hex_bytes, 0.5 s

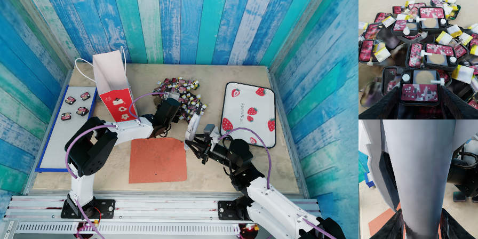R 52 656 270, -85 13 50, 52 26 81, 32. L -21 776 486, 19 59 79, 96 5 -27, 41. Camera 839, 1 88 47, 100 -2 0

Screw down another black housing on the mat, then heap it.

7FD8027FF800800800FFF7E77FD80A7FF80C80392B
